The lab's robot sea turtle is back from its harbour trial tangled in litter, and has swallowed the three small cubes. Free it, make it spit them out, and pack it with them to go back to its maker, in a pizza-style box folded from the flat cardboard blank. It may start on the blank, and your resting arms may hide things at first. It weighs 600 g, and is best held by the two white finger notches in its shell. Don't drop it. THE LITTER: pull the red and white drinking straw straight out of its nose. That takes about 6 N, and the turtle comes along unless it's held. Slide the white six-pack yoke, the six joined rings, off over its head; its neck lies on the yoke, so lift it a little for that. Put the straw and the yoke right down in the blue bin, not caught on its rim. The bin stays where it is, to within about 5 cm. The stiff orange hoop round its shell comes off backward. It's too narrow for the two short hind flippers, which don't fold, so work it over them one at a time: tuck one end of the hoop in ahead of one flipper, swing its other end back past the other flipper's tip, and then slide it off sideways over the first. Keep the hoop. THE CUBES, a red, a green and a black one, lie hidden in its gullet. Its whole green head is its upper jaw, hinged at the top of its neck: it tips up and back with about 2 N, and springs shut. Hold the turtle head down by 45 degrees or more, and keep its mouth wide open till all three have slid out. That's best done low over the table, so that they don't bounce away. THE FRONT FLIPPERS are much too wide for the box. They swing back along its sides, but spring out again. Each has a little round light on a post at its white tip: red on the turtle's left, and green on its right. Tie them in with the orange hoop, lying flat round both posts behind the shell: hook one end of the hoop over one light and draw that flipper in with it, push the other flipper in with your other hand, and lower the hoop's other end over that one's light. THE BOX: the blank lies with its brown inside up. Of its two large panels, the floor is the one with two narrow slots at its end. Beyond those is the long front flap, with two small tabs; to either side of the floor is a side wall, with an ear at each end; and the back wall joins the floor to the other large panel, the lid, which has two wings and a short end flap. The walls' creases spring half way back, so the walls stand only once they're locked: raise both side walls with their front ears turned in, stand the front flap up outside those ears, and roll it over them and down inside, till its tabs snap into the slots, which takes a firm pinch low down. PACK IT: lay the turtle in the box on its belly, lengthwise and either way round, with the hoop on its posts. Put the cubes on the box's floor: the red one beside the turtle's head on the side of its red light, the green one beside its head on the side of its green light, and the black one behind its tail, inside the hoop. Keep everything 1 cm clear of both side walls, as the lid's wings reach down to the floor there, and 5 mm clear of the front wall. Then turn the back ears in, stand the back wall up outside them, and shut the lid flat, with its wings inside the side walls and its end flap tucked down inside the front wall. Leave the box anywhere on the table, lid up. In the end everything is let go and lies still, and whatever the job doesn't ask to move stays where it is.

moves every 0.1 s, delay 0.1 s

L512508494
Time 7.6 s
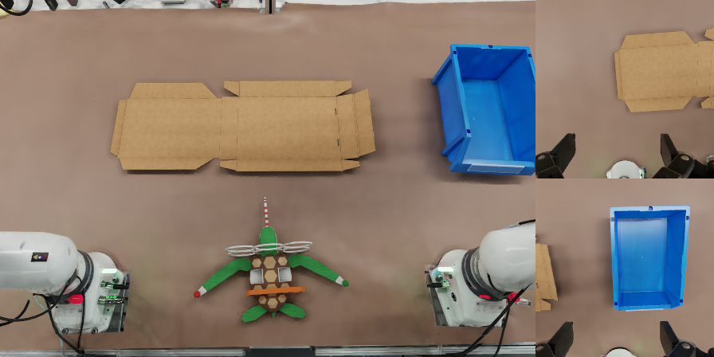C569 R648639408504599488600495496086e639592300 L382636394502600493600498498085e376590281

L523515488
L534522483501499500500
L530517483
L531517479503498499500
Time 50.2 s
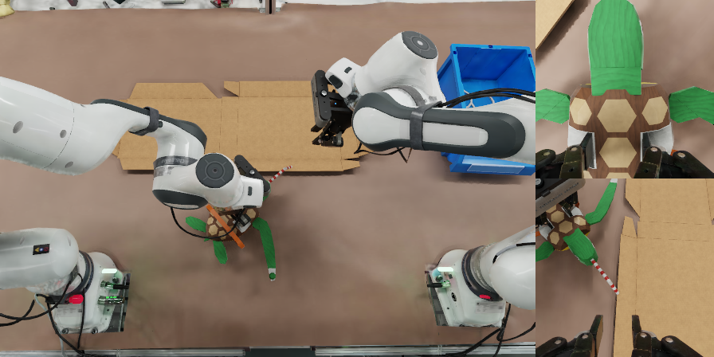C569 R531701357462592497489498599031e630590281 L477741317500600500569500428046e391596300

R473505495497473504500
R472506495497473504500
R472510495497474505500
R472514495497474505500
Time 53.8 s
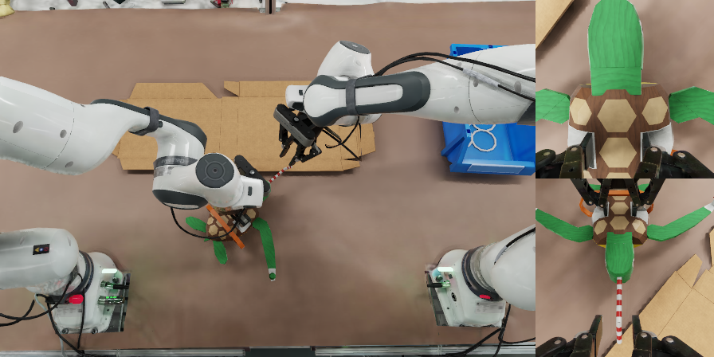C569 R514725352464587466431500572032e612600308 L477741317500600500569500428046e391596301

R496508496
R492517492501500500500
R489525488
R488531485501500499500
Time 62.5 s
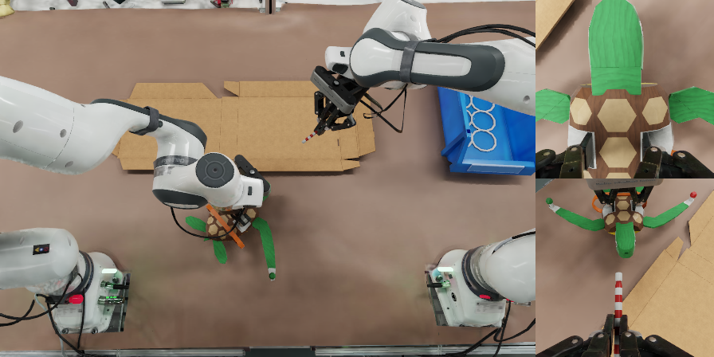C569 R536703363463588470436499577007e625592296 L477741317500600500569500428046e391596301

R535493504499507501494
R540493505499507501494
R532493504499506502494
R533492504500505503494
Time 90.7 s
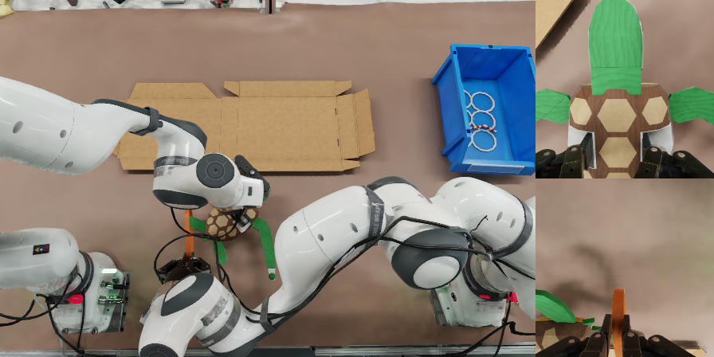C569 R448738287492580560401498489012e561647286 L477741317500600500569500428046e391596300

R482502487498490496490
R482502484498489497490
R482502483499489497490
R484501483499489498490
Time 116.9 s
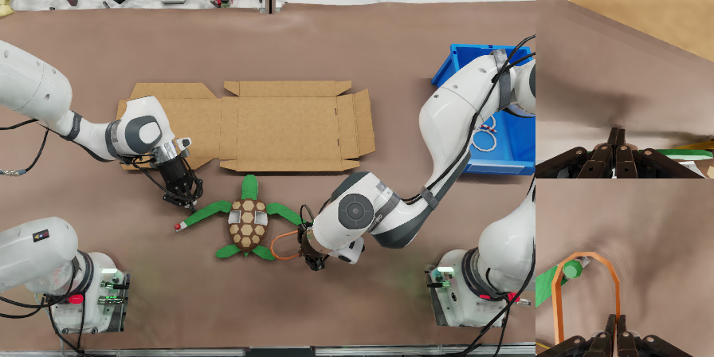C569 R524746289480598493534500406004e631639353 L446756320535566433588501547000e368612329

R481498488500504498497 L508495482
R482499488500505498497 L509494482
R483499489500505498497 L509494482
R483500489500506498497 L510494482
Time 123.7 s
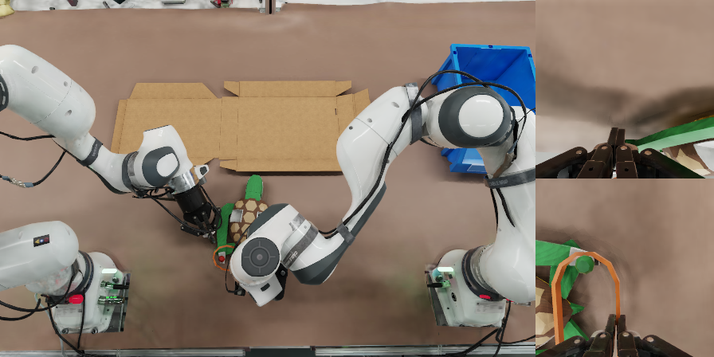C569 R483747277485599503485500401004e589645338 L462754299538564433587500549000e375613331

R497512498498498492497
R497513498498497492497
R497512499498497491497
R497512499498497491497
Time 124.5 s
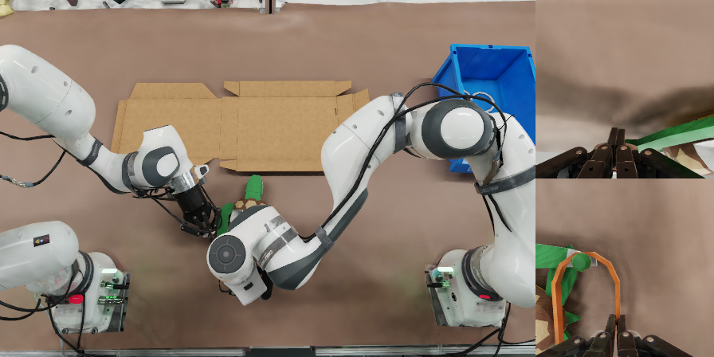C569 R483750276501600500485501401004e583649334 L462754299538564433587500549000e375613331

R497507501499497498497
R499506501
R499506501
R499506501
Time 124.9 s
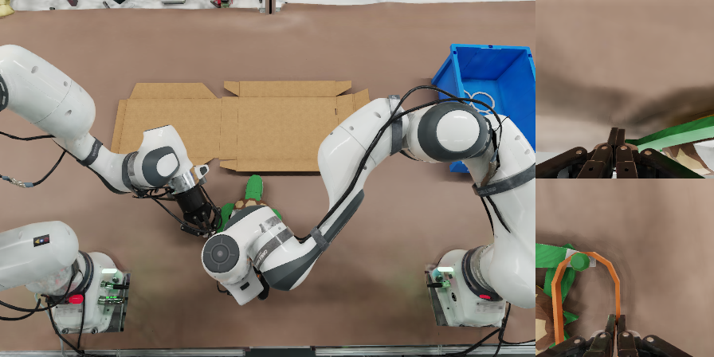C569 R483750276503600500485500401004e582650333 L462754299538564433587500549000e375613331

R499506501
R499506501
R499506501
R499505501
R499504501
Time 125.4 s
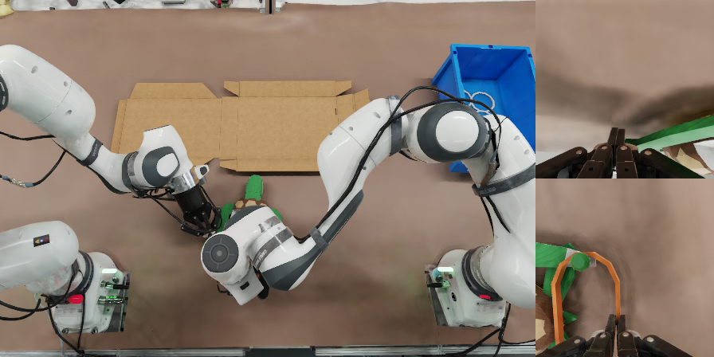C569 R482751276503600500486500401004e582650333 L462754299537564433587500549000e375613331

R499504501
R500504502
R500504502
R500503502
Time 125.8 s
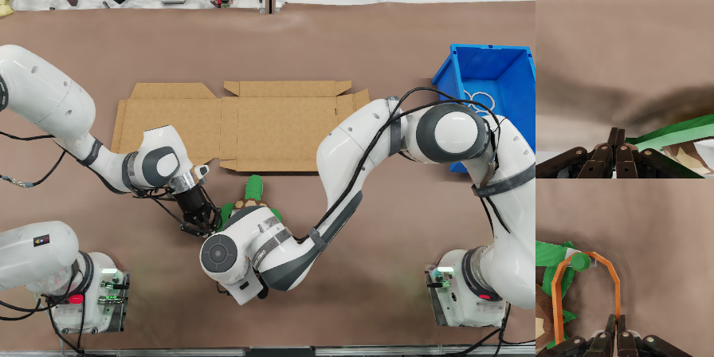C569 R482751276503600500487500401003e581651332 L462754299537564433587500549000e375613331

R500503502
R500503502
R500503502
R500503502
R500503502
R500503502
R500503502 L496501503
R500503502 L493501506
R503503500 L490501509501501500500
R506502499 L487501511
R506502499 L485501512
R506502499 L484501512501503501500
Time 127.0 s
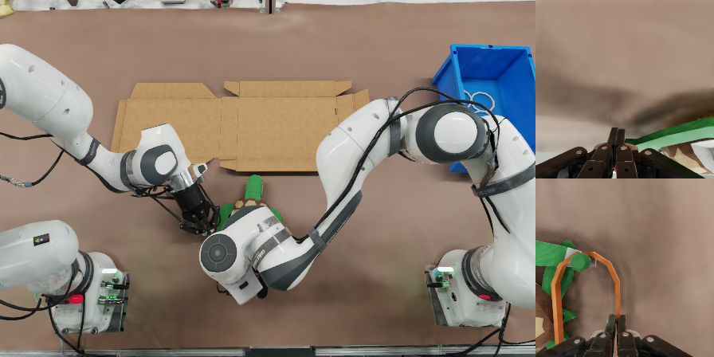C569 R482751276503600500487500401004e581651332 L461754301539563433587500550000e374613331

R506502499500501500519 L486501509501504501500
R506502499500501500519 L489501506501504501500
R506502499500501500519 L492501504501504501500
R504499497500500501508 L493501503501503501500
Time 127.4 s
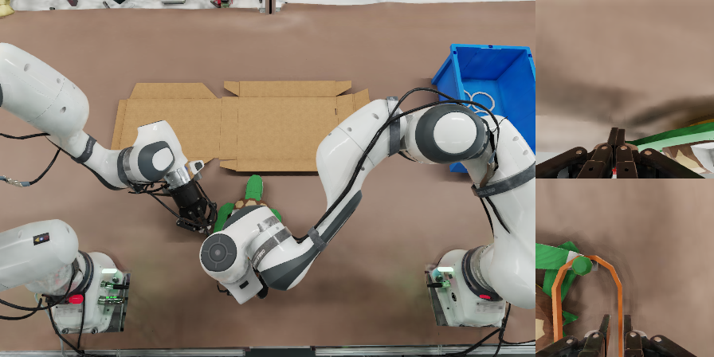C569 R483752276504600500487500401019e581651333 L459754303539563433587499550000e373612330

R502494494 L493502503501503501500
R501492494 L493502503501503501500
R500491495 L493502503501503501500
R500491496 L493502503501503501500
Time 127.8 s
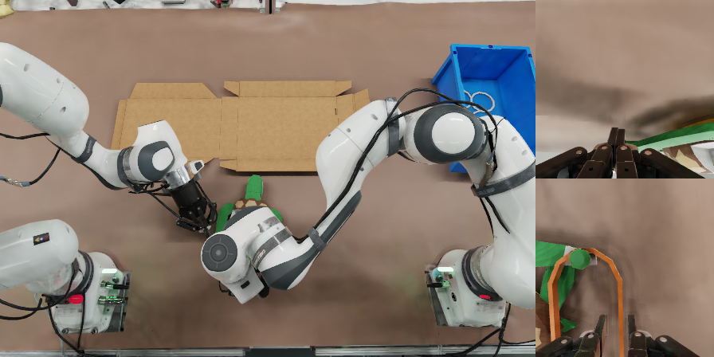C569 R484754276505600500487500401023e581652333 L459754303539563433587500550000e373612329

R499491497 L493502503501503501500
R499491497 L494502503501503501500
R499491497 L495501502
R499483497 L496493504
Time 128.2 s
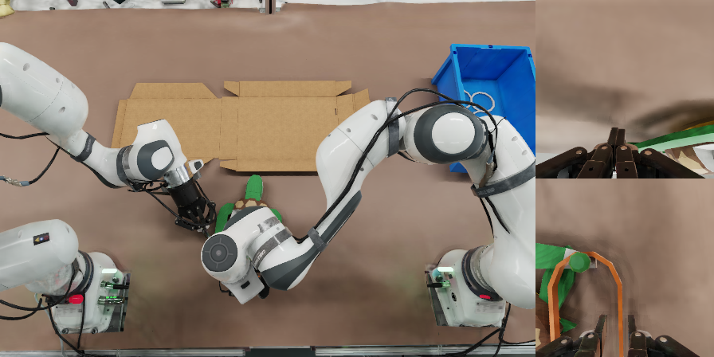C569 R484754276505600500487500401023e581652333 L458754303537564433588500548000e373611329

R499476497 L495484506
R500470498 L494477510
R503467500 L493472512
R506466502 L493471512
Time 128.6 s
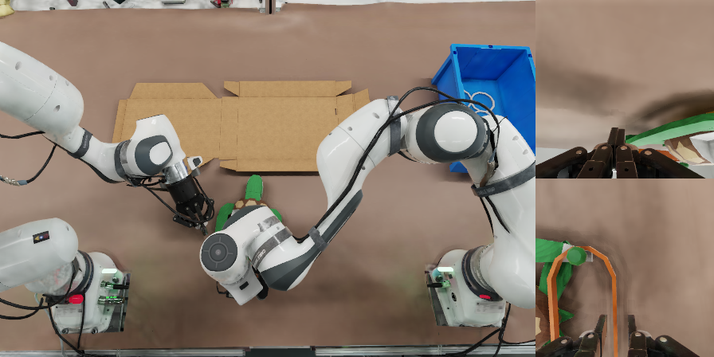C569 R482750275503600498487498401023e582651333 L456750305536563432588500547000e372608326

R508466503 L494471512
R513460510502507499500 L501460515503502501500
R517455517502513499500 L507449519505505500500
R521463525503520500500 L514459529509510500500
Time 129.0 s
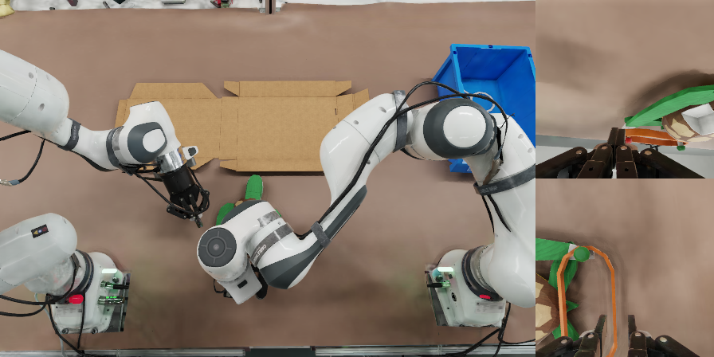C569 R481742275502600496485497401023e584648334 L454741309535563431589500545000e372602316

R524474529503524500500 L516474538513515501500
R523485522503520500500 L515489532512513501500
R523492519502521500500e524474506 L519495534510514500500
R521494518502523501500e524474505 L522499537509514500500
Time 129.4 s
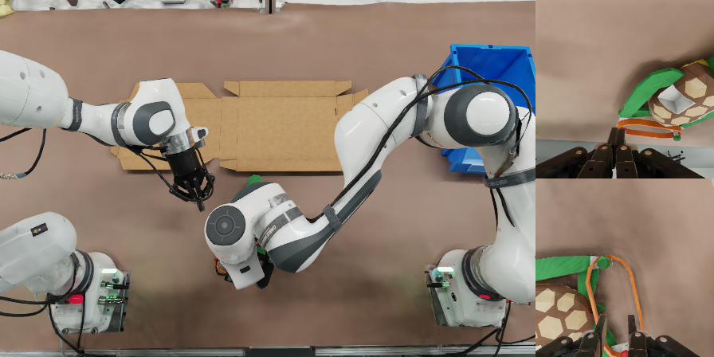C569 R485735283501600496466497406023e590643338 L457733318524572435595496531000e378597307

R517493514502519501500 L521500530506510499500
R518493518503520501500 L527500532506511498500
R519494521502523501500 L528502534506513498500
R516494518502520501500 L525503528505510499500
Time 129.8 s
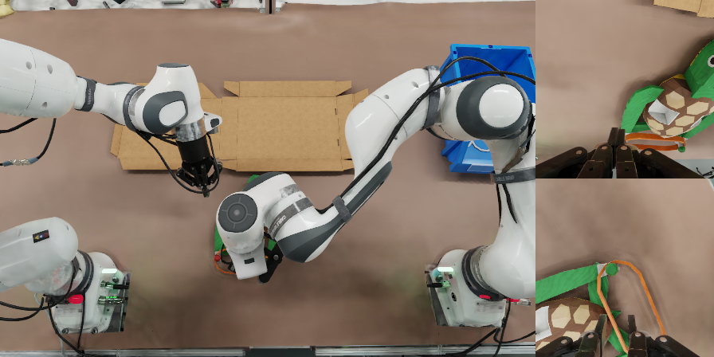C569 R489735287500600495449496414023e596641341 L459732329513580442599495514000e380599311

R518494520502521501500 L529503532505511498500
R519494521502523501500 L529505535506513498500
R517493517503519500500 L526505529505510498500
R518493518503520500500 L528506532505511497500
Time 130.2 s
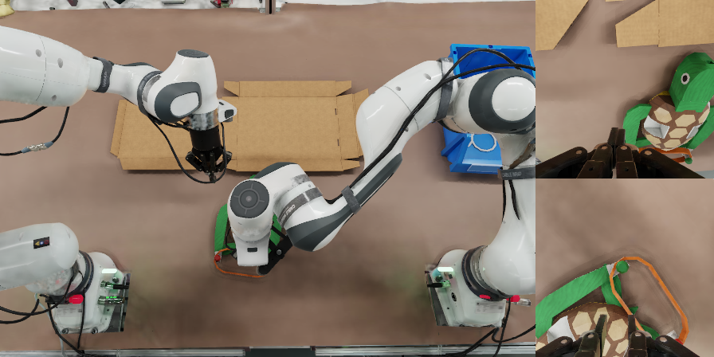C569 R492736293498600494433495426023e601639343 L463731339504586448600494498000e382602316

R518493520502523501500 L528507535506513497500
R516492516502520501500 L525508529505511497500
R518493519502521501500e521472495 L527508532505513495500
R519493520502523500500 L528509535506516494500
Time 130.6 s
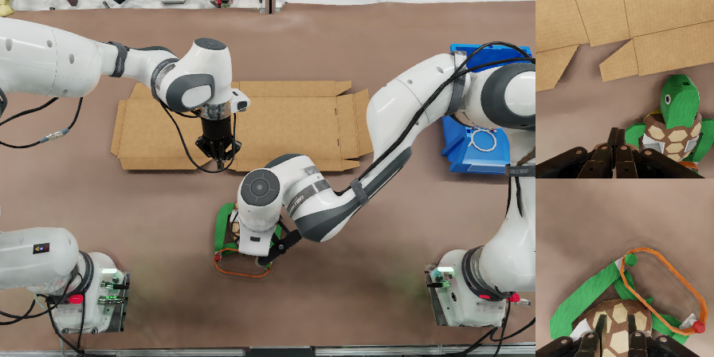C569 R495736299496600494421494440023e606637345 L468731349499590457599494485000e385605321

R517493517503519500500 L524509530504513495500
R518494520504521500500 L526510532505514494500
R518494521503523501500 L527511536506516494500
R516495518503520500500 L524512529504514494500
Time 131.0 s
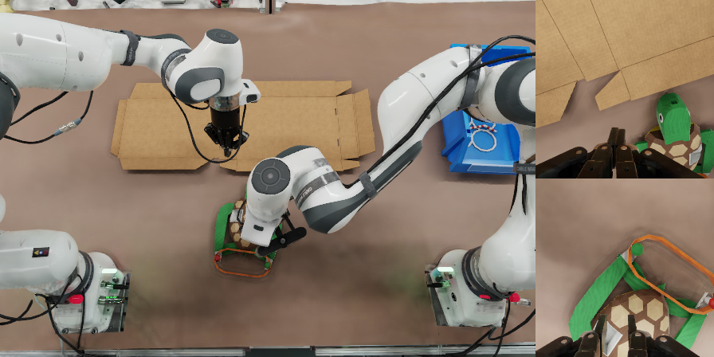C569 R499735304495600494409493458023e612634346 L473731361496594466594493467000e388609325

R518495520503521500506 L527512532505515493500
R519495522503523500506 L528513536505516492500
R516495518503520500506 L525513530504513493500
R517495520503521501500 L528514533505514491514
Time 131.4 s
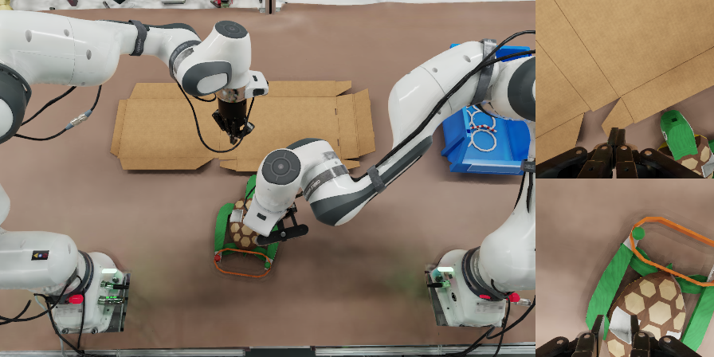C569 R502735310493600495404492474028e616631346 L476730370495596473588492454000e389611327

R518495521503523501500 L530516537505516490507
R516495518503520500500 L527516530504513491507
R517495520504521500500 L529516533504514490504
R518495521504523500500 L531517536505516489506
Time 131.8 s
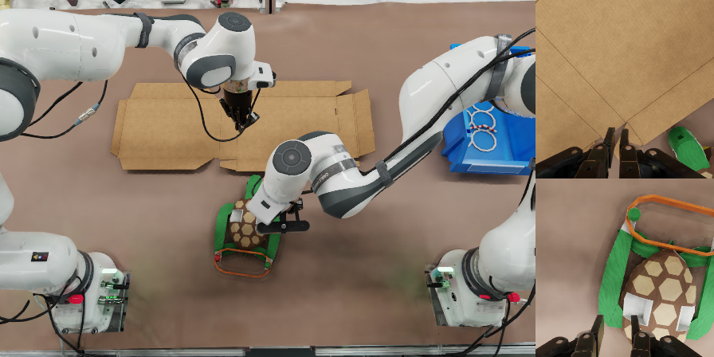C569 R505735315492600496401491492029e621629346 L480730380497598481580491441007e391614330

R515495518504520500500 L528516531504514491505
R517495520504521500506 L529517533503515490504
R518496522504523500506 L531517537504516489506
R516496519504520500506 L528517531503513490506
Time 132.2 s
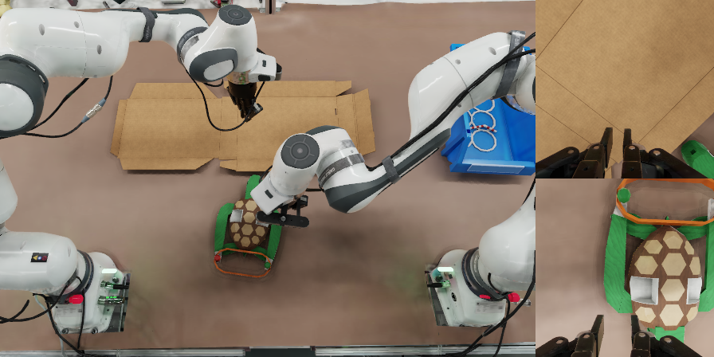C569 R508735320491600498401491511032e624626345 L485730390502599487569490428015e391618334

R517496521504521500500 L529518534503514489506
R518496523504523500500 L531518537503516488506
R515496519504520500500e506472479 L529518531502513489506
R516495521504522500500e506471478 L530519534501514488506
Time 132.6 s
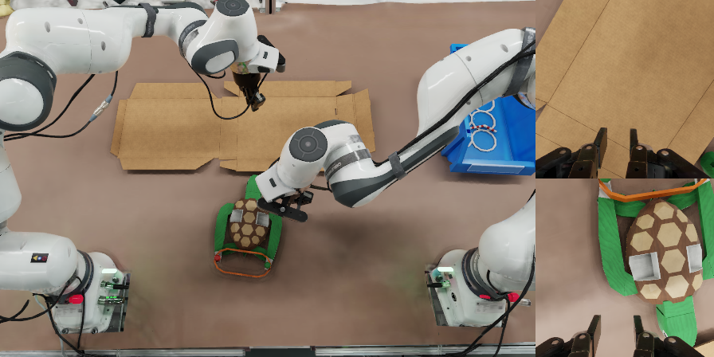C569 R512736326490600500405490530035e628624344 L489730400508599492555489417024e392623338

R518495522504524500500 L532519537501516487506
R516495519504520500500 L529518531501513488505
R517495521504521500506 L531518534501514487511
R518496523504523500506 L533519536501516486510
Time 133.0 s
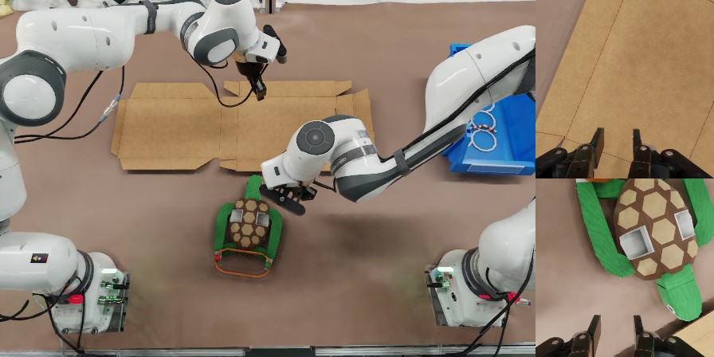C569 R515736332490599503413490548035e630620342 L493730410515599493541487410030e392630342

R515496519504520499506 L530518530500513487510
R516496521504521499500 L532519533499513486513
R517495522504524499500 L532520536499515486512
R514495519504520500500 L528519529499512488512
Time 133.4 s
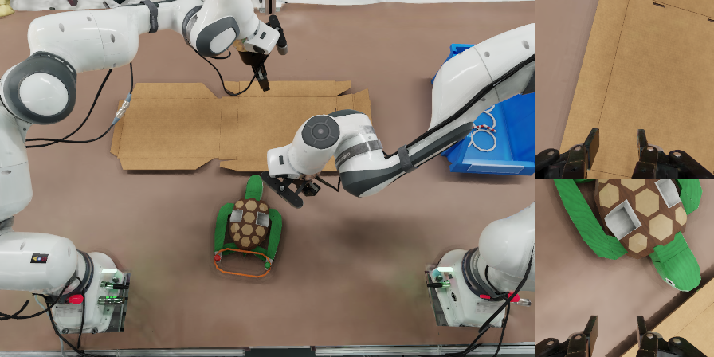C569 R519736337491599505423490563041e632618340 L498730420524597493524487404046e394638346

R516495521505522500508 L529520532498513487512
R518495523505524500508 L531521534498515486512
R516495519505520500508 L527520527497512488511
R517495522505522500505 L523521517496506490500
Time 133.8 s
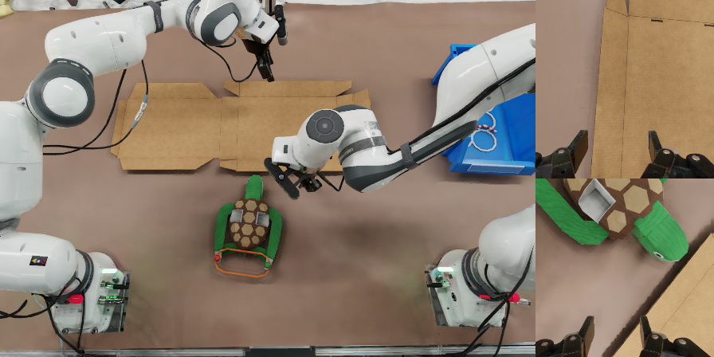C569 R522736344492599508439488578049e634615338 L504729432532594492504490401064e399650349

R518495524504525500500 L518523506495501493500
R520495527504528500508 L514522499495499494500
R521494529505529500500e494475473 L510519496495499496500
R519494529505528500508e493476473 L508517495495499496500
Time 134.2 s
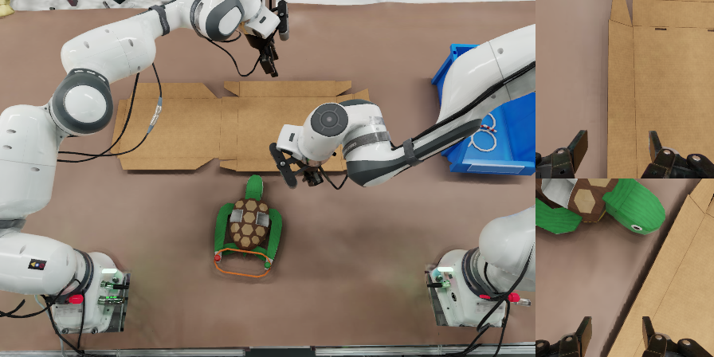C569 R527737350494599510459488590056e634613336 L506730435534593491502490401064e403656349

R517493527505526499505 L508517495495499496500
R515492523505523499500 L508518494495499496500
R509491517505516500500 L508519493495499496500
R507491515505514500500 L508519493495499496500
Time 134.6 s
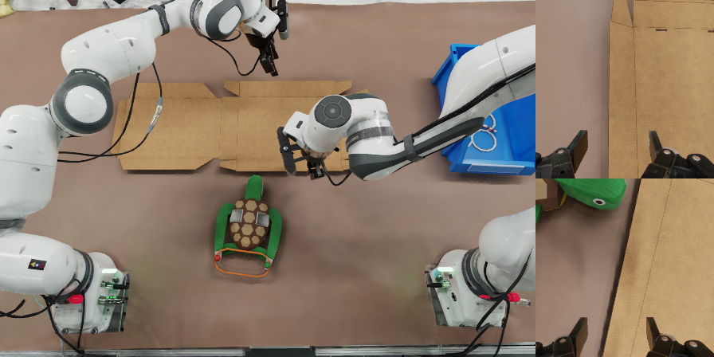C569 R531737356497599513479487597061e634610333 L506730435535593491502490401064e404657349

R506491514505512500500 L508519493495499496500
R506492514504512500500 L508519493495499496500
R506492514504512500500 L508519493495499496500
R506491515504513500500 L507518495496499497500
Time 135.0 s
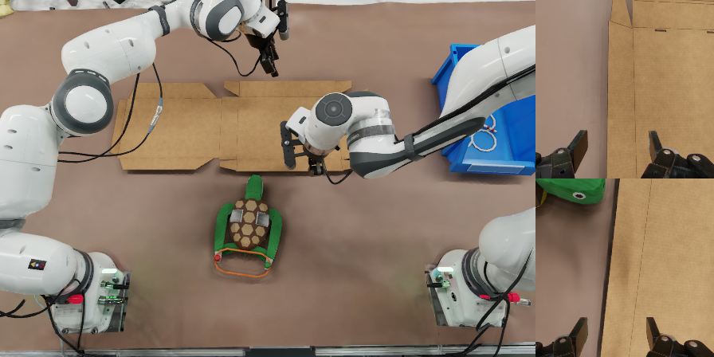C569 R533737358498599514486486598061e634610332 L506731434535593490502488401064e404657349

R505491515504513500500 L506513498497499497500
R504490513504510500500 L505506501
R502490510504507500500 L504500503
R501490508504505500500 L504497503
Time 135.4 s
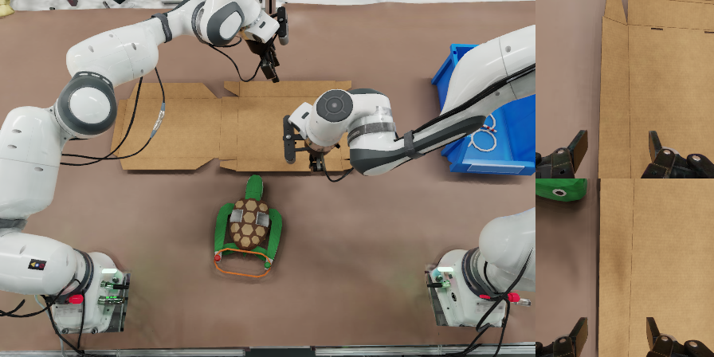C569 R534737360499599514494486599061e634609332 L507735433537592486502485401064e404660350

R501491506504505500500 L504497502
R501491506504504500500 L503498502
R500491506504504500500 L503499501
R500491506504504500500 L502500501
